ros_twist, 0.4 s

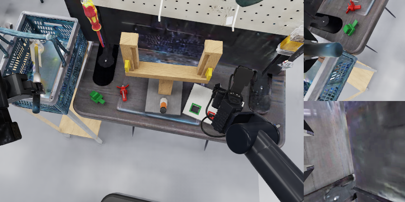R 598 -142 51, 69 -13 -71, -19 -98 -1, 49. L 418 414 205, 35 -12 -93, -41 87 -27, 19. Camera 231 46 857, 32 7 -94, 21 -98 0

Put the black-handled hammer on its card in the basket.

right_twist: {linear: {x: 0.000, y: 0.000, z: 0.000}, angular: {x: 0.00, y: 0.00, z: 0.00}}
right_gripper: {position: 0.050}
left_twist: {linear: {x: 0.091, y: 0.076, z: -0.011}, angular: {x: 0.16, y: 0.03, z: -0.07}}
left_gripper: {position: 0.006}
